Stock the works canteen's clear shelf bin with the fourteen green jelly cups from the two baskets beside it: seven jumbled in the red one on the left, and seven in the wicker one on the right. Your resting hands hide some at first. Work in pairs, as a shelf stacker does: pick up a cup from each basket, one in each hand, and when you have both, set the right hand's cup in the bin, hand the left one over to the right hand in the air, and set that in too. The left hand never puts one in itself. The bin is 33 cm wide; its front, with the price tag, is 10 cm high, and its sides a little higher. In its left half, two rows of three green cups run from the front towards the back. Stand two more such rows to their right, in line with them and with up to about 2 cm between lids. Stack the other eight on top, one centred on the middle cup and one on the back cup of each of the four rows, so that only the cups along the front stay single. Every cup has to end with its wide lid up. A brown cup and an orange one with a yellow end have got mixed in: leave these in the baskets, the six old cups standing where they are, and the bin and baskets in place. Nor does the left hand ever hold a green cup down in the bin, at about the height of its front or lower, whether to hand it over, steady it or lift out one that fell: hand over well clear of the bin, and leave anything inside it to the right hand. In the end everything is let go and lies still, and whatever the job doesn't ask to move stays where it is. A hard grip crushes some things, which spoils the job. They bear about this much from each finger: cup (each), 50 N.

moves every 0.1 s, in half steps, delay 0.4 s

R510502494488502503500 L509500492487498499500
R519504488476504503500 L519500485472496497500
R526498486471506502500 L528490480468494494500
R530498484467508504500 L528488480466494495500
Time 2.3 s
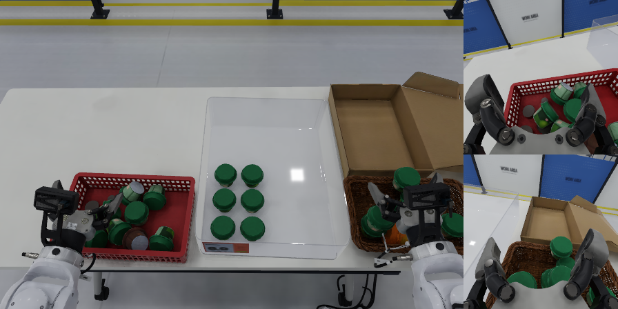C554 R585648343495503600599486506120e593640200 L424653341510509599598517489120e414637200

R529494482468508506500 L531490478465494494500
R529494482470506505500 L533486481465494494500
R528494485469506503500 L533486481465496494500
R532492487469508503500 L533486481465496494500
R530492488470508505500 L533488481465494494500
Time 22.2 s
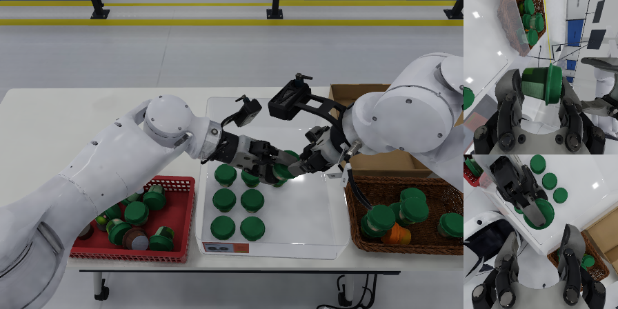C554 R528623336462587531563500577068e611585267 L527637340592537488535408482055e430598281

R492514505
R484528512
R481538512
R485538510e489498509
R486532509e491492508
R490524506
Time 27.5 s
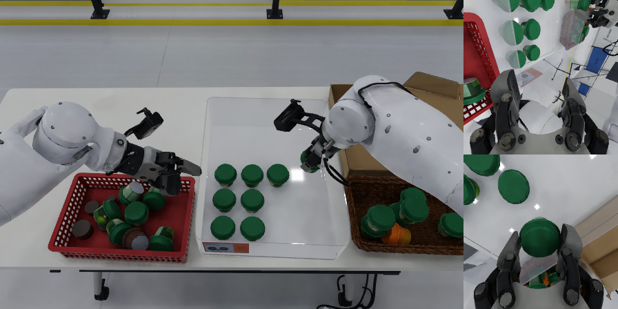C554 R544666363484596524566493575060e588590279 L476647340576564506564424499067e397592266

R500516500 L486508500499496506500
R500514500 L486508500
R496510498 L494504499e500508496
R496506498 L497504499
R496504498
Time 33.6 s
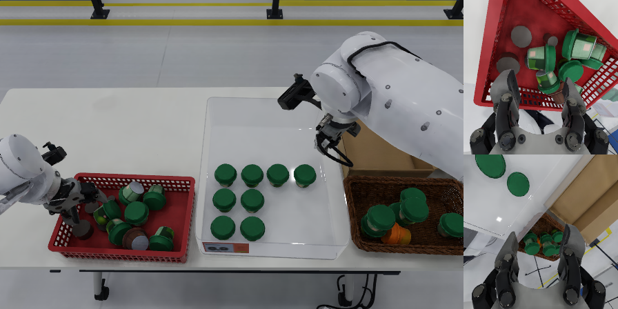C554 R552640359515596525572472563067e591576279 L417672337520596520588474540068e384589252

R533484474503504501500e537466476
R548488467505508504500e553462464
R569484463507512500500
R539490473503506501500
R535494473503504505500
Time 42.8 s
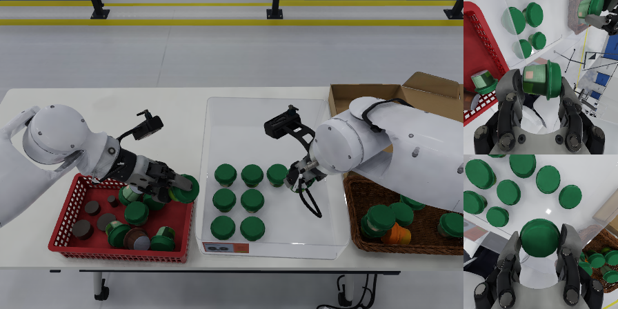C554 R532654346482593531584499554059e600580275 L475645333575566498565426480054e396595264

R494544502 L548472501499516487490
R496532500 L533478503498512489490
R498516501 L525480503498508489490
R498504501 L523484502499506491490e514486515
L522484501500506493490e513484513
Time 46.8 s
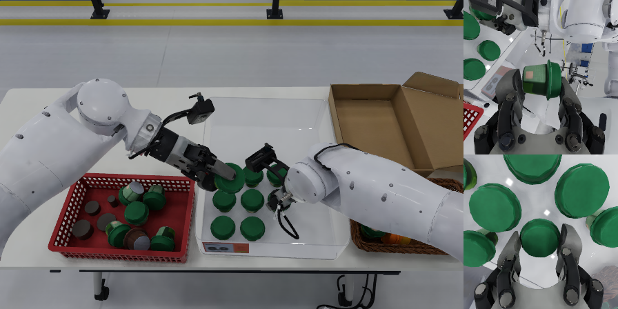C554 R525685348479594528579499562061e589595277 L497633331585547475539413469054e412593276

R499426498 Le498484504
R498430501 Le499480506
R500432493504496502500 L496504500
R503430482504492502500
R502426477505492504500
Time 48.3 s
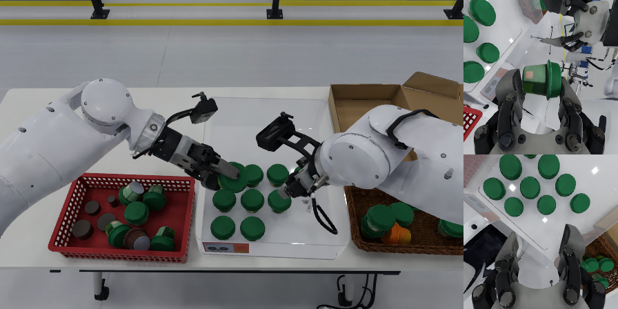C554 R528642335470590532571499571067e610579268 L500633332585547475539413469054e414589278

R502448477504492502500e516498485 L554508496
R498460482504494502500 L549508495
R500470486 L538508497
R500482493 L522506498
R501492497 L518506498
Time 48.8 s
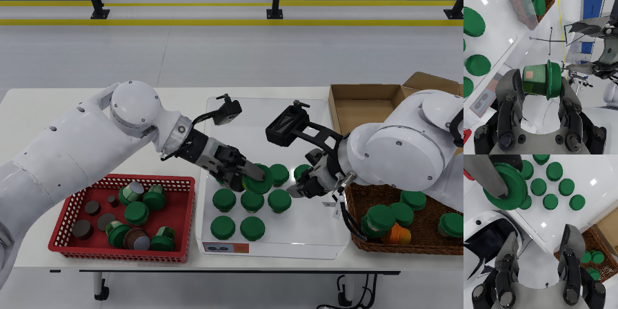C554 R528626327464587533565498576067e616575263 L515634331585547475538413469054e421590280

L519506500
L521506496
L517506497
L515506498
L518504498
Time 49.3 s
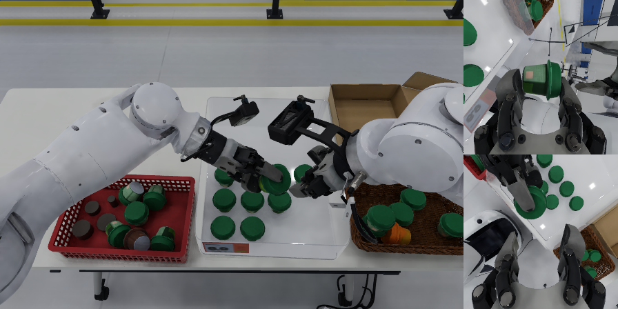C554 R528623326463587534564497577067e617575262 L520634331585547475538413469054e425590282

L518504498
L512504497
L506504498
L503504498
L502504496
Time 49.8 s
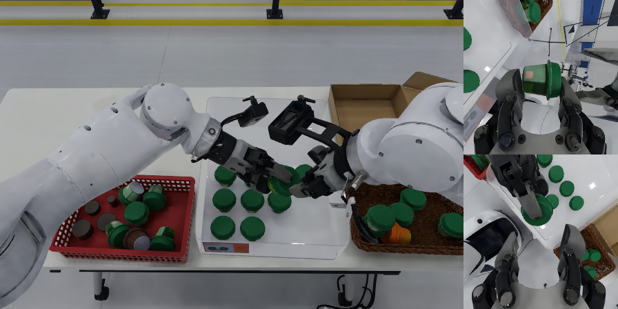C554 R528623326463587533564497577067e617575262 L524635331585546475538413469054e428590282

L501504497
L502504496
hold
hold
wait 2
R493514507501498502500
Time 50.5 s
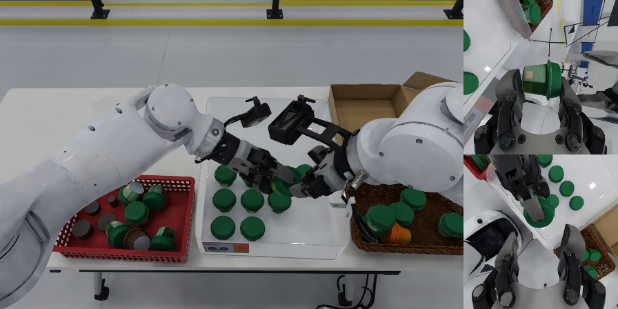C554 R528623326463587533564498577067e617575262 L525635331585547475539413469054e429590282

R485526514
R482540516
R482538513
R488532510
R489526509501500502500
R494522509
R494520506
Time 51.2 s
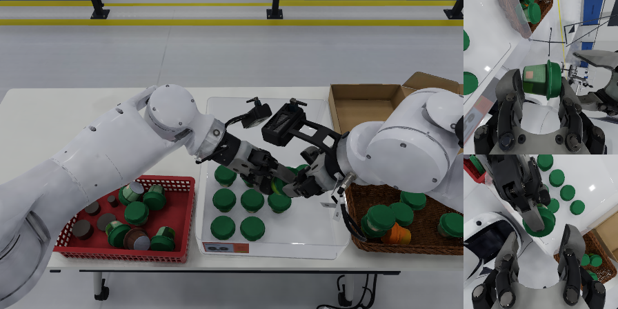C554 R525628328462586534563497577067e615576264 L525635331585547475539413469054e429591283

R494518506
R493518504
R493518504
R493516504
R498512504
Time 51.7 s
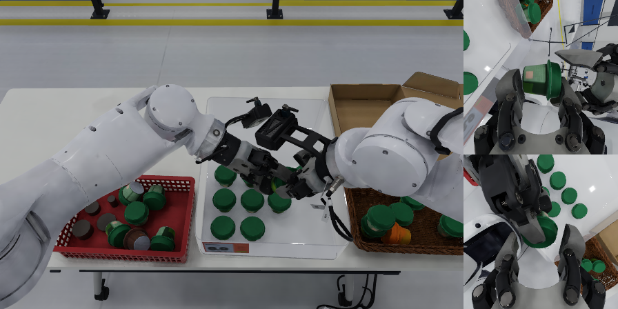C554 R523632330462586534563497577067e613578265 L525635331585547475539413469054e429591283

R501508502
R501506502
R500504500
R500504500
R500504500
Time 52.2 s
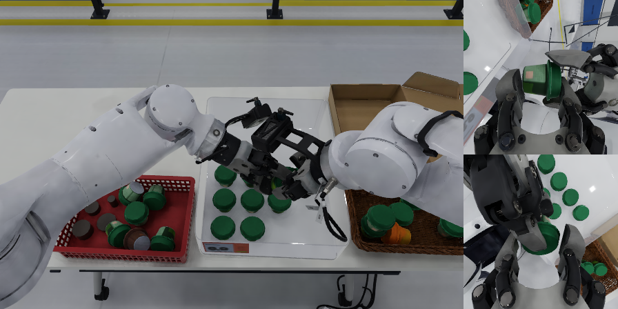C554 R522634331462586534563498577067e612579266 L525635331585547475539413469054e429591283

R500504500
hold
hold
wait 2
R498500501500500500493
R498500501500500500493
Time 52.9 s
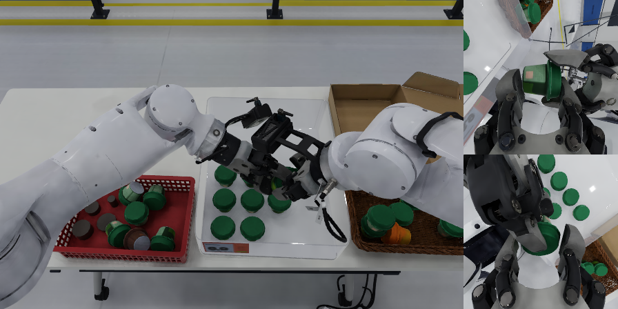C554 R522635331462586534563498577067e612579266 L525635331585547475539413469054e429591283

R500500500500500500486
R500500500500500500486
R500500500500500500486
R500500500500500500493
R500500500500500500493 L498500501500500500514
R500500500500500500493 L498500501500500500514
L498498501500500500512
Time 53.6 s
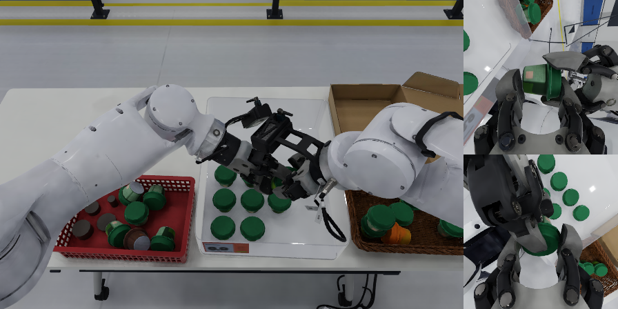C554 R522635331462586534563498577060e612579266 L525635331585547475539413469054e429591283

hold
R517502494 L481488507
R533504489 L463480512
R536520501494504494490 L442474520504500500500
R529534512489506490490 L435474520506500498500
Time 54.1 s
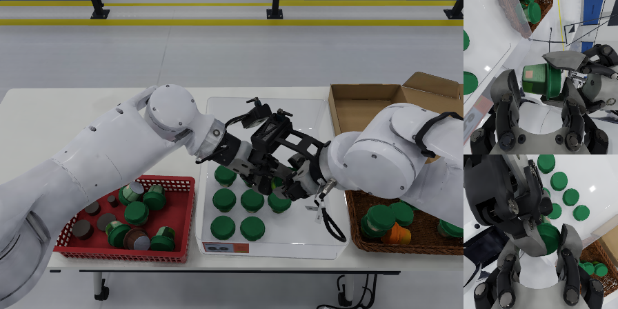C554 R522635331462586534563498577060e613579266 L525635331585547474539413469067e428590282

R526538519489508490490 L436478519506498498500
R526540522486512490490 L438498513515500502500
R524542523483512485490 L435516510525502506500
R519536519484512486490 L443520508522502505500
R524540523481514486490 L449522506526504507500
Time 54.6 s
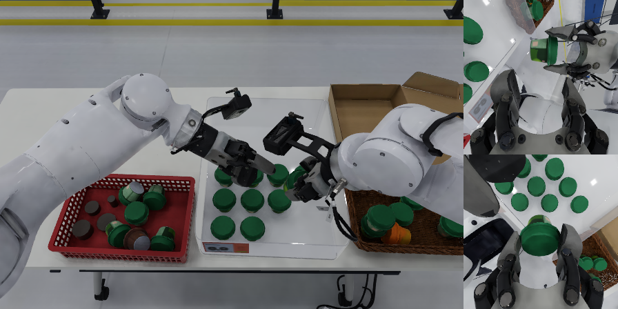C554 R530641333468590530567498574060e612580267 L510631334584548477539415465067e420588281

R530548528479516482490 L449526506535504511500
R532554532478518481490 L444526505536506513500
R532556532476518480490 L446524504535510514500
R531552530479518482490 L453522504532510513500
R528544525484514486490 L462518503525508510500
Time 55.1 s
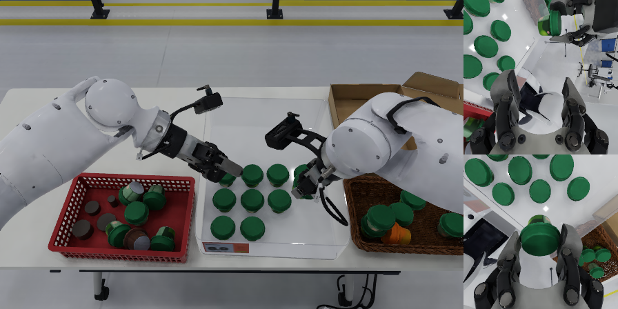C554 R536652339485597518575500566060e602581273 L496637337580559488543430443067e410586276

R523536518486512490490 L469514500520508509500
R515524512490508492490e462490515 L481508500513504506500
R509520506495504496490e476488511 L487504501509504504500
R511516510 L487506501509504504500
R506518506 L485506502509504504500
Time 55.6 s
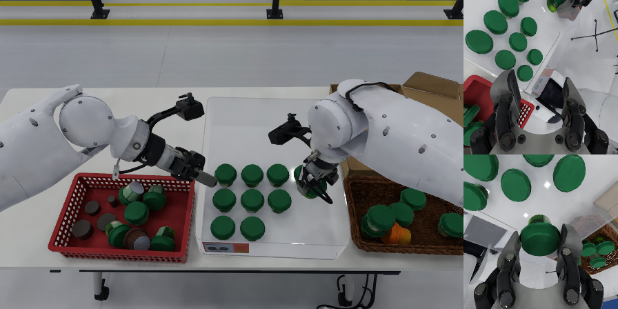C554 R542663345498600505582499557060e590583279 L486642338574568497544449427067e402584272

R501518502 L487504501508504505500
R503516501 L489504502507502503500
R504514502499500498490e486494504 L489502502507502503500
R502514503e483492506 L488504500507502503500
R504510507 L491504501507504503500
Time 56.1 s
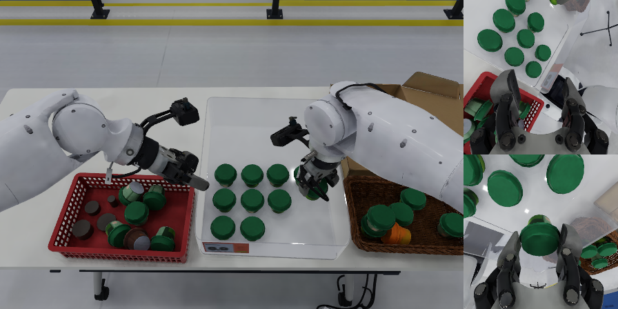C554 R544668346499600503583499556060e585583281 L483643338571570501543457421067e400583271

R503504505 L493502500
hold
hold
hold
hold
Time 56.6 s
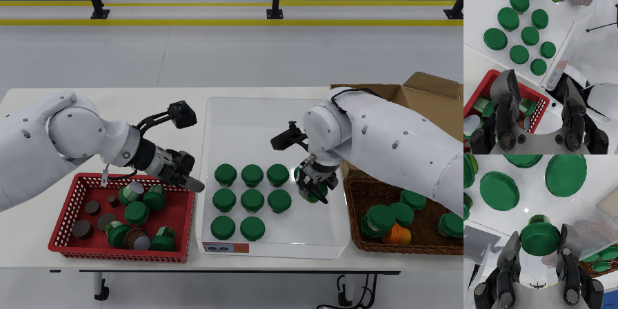C554 R544671347500600502583498556060e583584282 L481644338570572502543461418067e399583270

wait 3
R498518501 L488508503509508504500
R497536499 L474514504520516506500
R499548498 L470516505520516506500
R502544499 L477514501515514505500
R503536501499502498490 L483512499512512504500
R503528501 L484510501511508502500
R501520502 L488508500508506502500
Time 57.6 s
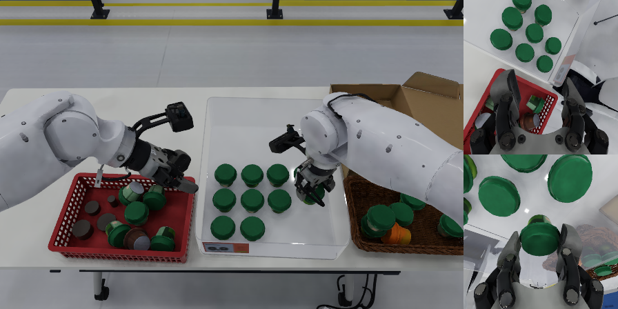C554 R543676347500600502583499556060e581586282 L477646339568574504536472411067e398583269

R503516501 L491508501507506503500
R503514501 L491506501508508502500
R503516501 L488506503510508501500
R501516502 L485506502508506502500
R502516499 L487506501509508504500
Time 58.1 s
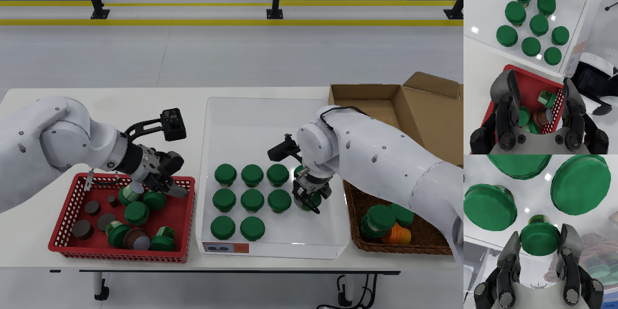C554 R543683347500600502583499555060e578590282 L473648339565575506529482406067e396583267

R503510501 L494504502506506501500
R503504501
hold
hold
hold
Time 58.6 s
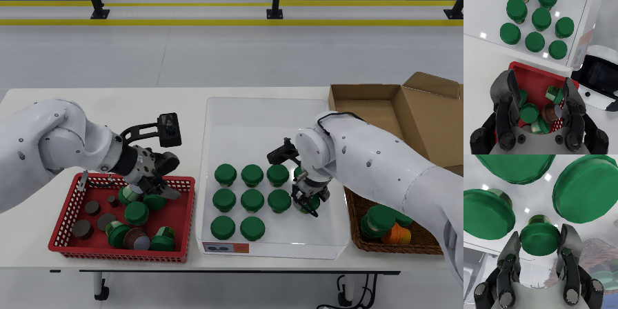C554 R543686347500600502583499555060e576592281 L470650340564576507523490403067e395584267

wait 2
R502500499502500499514 L487504501511508502500
R502500499502500499508 L475510502520516506500
R502480499500500500505 L464516499526520507500
R500460500 L464514499527524509500
R498434504 L464514499524522508500
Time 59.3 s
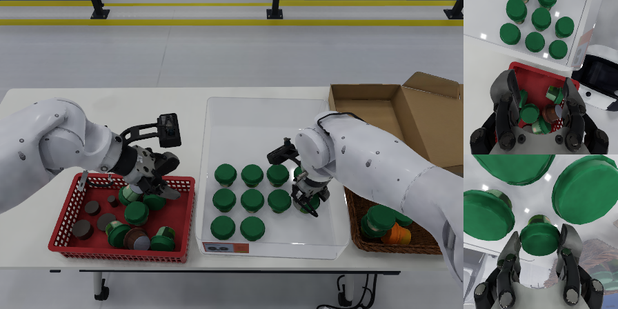C554 R543686347501600502583498555061e577591281 L470650340564576508520493402067e394584266

R495422503 L471510502523518507500
R494428506 L476510499518514505500e488488489
R495430503501502502500 L477508498517514504500e489480493
R497424502 L472510501519516507500
R496418505503504501500 L471514499519516507500
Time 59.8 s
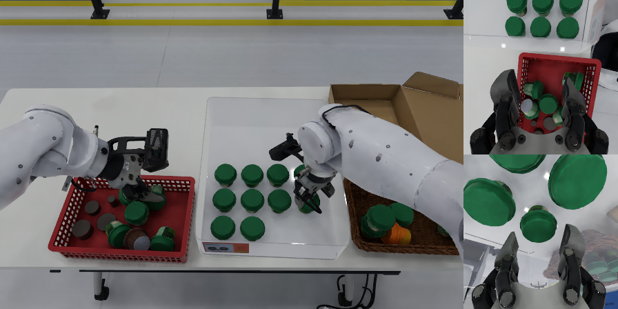C554 R544677346501600502583498555068e580587282 L461653341561578514502517401067e391586262

R495418503503506501500 L474512500518516505500
R496418500501506502500 L473514498518516505500
R497418502501508502500e506444498 L472512501519516507500e491480494
R499418503501508502500e503440498 L471514499519514507500e491478494
R508418505503508498500 L471512499519516507500
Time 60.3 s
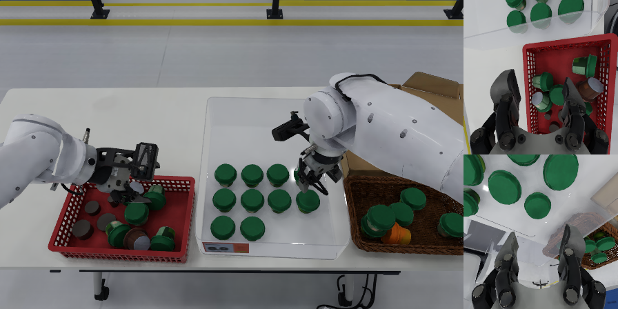C554 R544658346501600502585498552068e585576281 L454656341560578519485534407067e388584259

R506420501502508499500 L470512498519516507500
R513422494502508499500 L471510499519516507500
R521424489502510499500 L471510499519516507500
R526428486501510502500e523442481 L474512500519516507500
R537442479501508502500e532442472 L472512501519514507500
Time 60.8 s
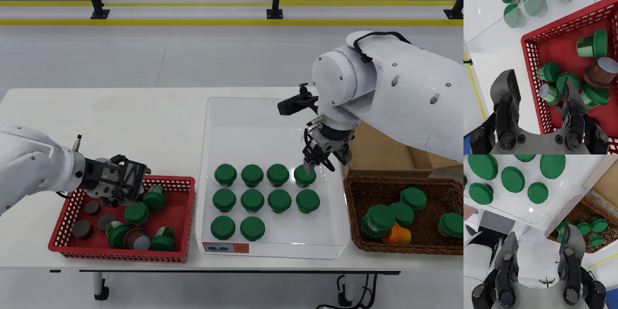C554 R544641346501600501589499546068e587566280 L449658341559577524472547416067e386582257

R560454479503508498500 L471512502519514507500
R563464472502508499500 L469512500518516505500
R560478467500508500500 L468514499518516505500
R561490466500508500500e548472460 L468514499519514507500
R565498464500508500500e544470458 L468514499517514508500
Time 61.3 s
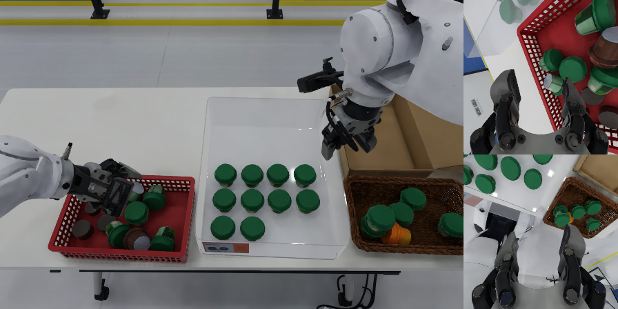C554 R555626342501600502593499538068e595555274 L442661342558576529457560432067e384581255

R566508466501508497500 L471514499516516506500
R564522467499510498500 L469514500519516507500
R558526468500510500500 L468516499519514507500
R542542476500508500500 L464518499518514505500
R525558484500508500500e514504489 L460520500518516505500
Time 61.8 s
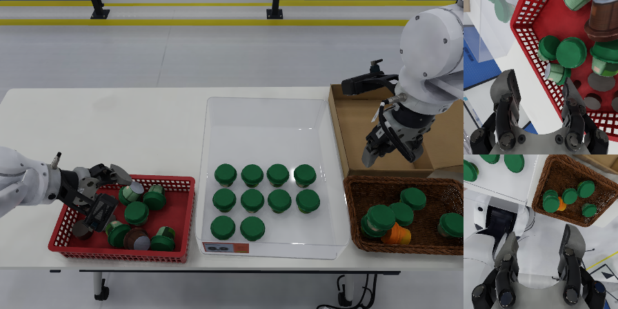C554 R569625335501600502595499532068e606551266 L436663342559574533446566448067e383582253

R516570485500508500500e505506497 L458520501517514508500
R514570489499506498500 L477528505510508505500
R503566493 L495532510504504502500
R498560494498502501500 L504532510
R500546496 L501526509501502502500
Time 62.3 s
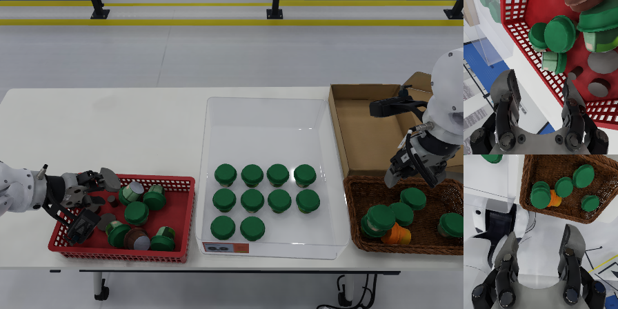C554 R579637330501600502597499524068e613553262 L428666343560571537436571469067e383583252

R501536497 L498516504
R501530497499502498500 L497506499
R499524498
R498518501
R500516500
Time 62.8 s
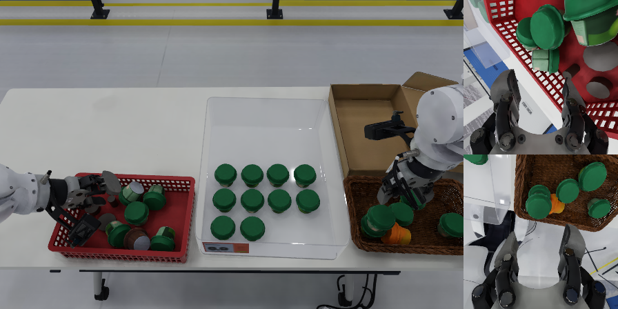C554 R580650329500600501597499522068e613558263 L428672345560571537435571472067e385586255

R500516500
R499516498
R500514500
R500508500
hold
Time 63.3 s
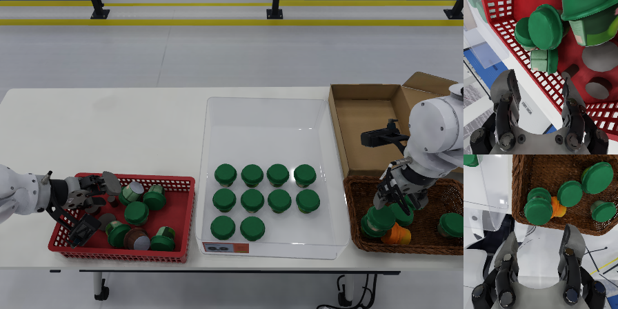C554 R580655329501600501598499522068e612560265 L428672345560571537435570472067e386586255

hold
hold
hold
R499518498501500502505 L512514504
R497536499501500502505 L524526508501498502500
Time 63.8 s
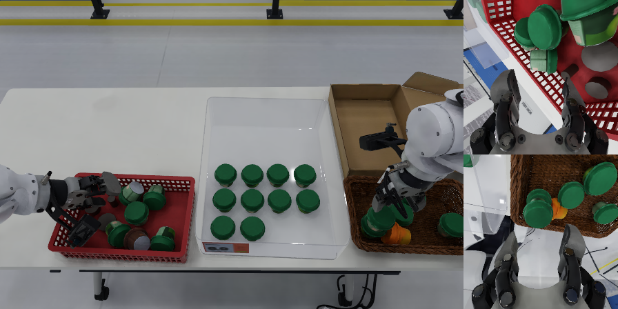C554 R580657330501600502598499522068e612562266 L428672345560571537435570472067e386587256

R500548496 L529534512
R501542497 L524532511
R501534497 L519526512
R502528499 L514522510
R502522499 L510516508
R502518499 L507514507
R500516500 L507512507
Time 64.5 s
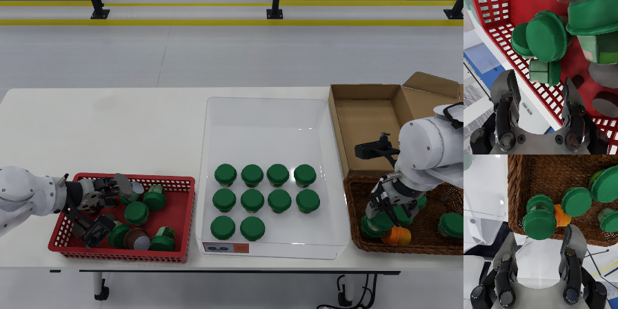C554 R579666329500600502598499522072e611565267 L434678348560571538434570472067e389589259

R500516500 L510512508
R500516500 L509510506
R502516499 L507510507
R502510499 L504506507
L502502503
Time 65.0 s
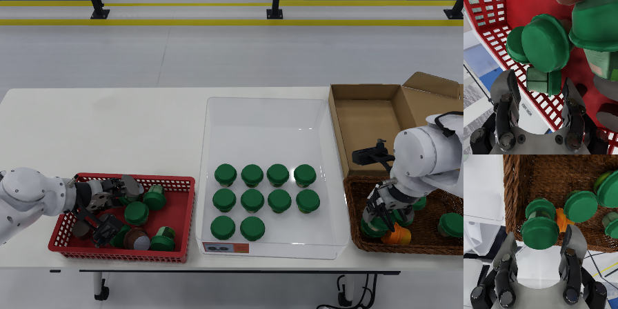C554 R579670329500600502598499522072e610567268 L436682349560571537434570472067e392591261

hold
hold
R501500502500500500493 L501500502500498500493
R501498502500500500493 L501500502500498500493
R500498500500500500486 L501500502499498498486
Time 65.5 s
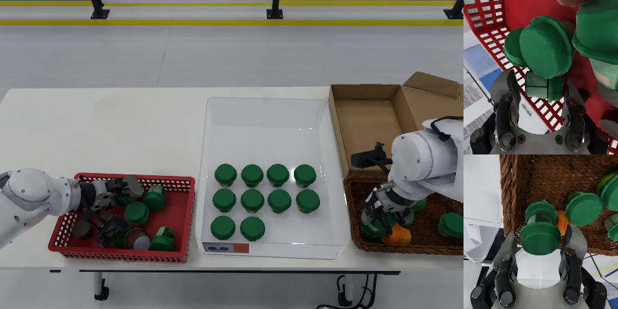C554 R579672329501600502598499522072e610568268 L437683350559571537434570472067e393592262

R500498500500500500486 L498498501500498500486
R500498500500500500486 L498500501500498500486
R500498500500500500486 L500498500500500500486
R500478500500500500493 L493480497500500500493
R500456500500500500493 L484462494503500501493
R492424503502500499493 L489438486506498494493
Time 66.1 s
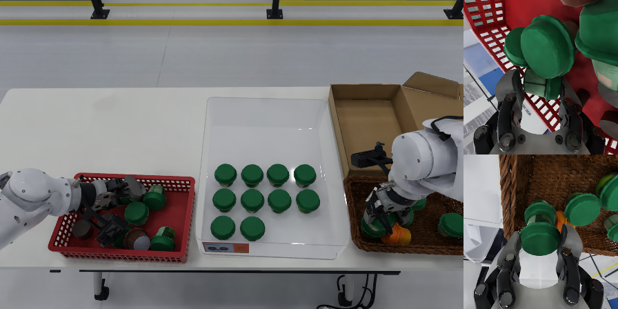C554 R579672329501600502598499522060e610567268 L437683350559571538435570471055e392591261

R483402503502498499490 L501424478506494487490
R458418505503492501490 L515442483503490482490
R441444504501488502490e489484505 L522464491501486478490
R431460499500486500490e482492513 L524480489499484479490
R456476502501492502490 L511490491500490488490
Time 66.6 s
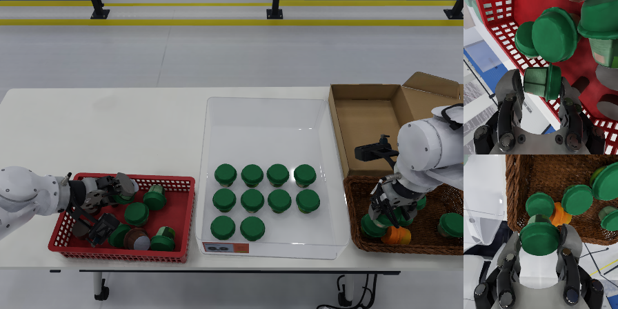C554 R577658329502600501597498523060e610563267 L435671347561567542439574471055e387588256

R452490499501492502490 L514492491497492488490
R441494500500490500490 L516488495495486484490
R419494499500486500490 L516488492494484483490
R447498498498490501490 L512492493495490489490
R450500499498490501490 L512492493494488490490
